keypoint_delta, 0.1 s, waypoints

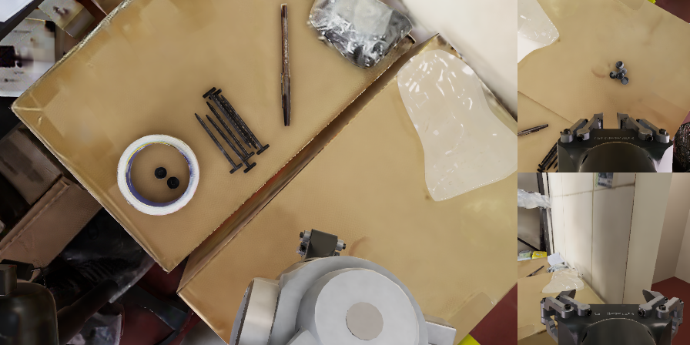R 491 540 -181, -24 28 93, 97 -1 25, 102. L 93 606 -118, 10 99 -1, -26 1 -97, 22. Camera 720, 7 100 -4, 100 -7 0

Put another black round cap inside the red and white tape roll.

L539505476505499496500499506
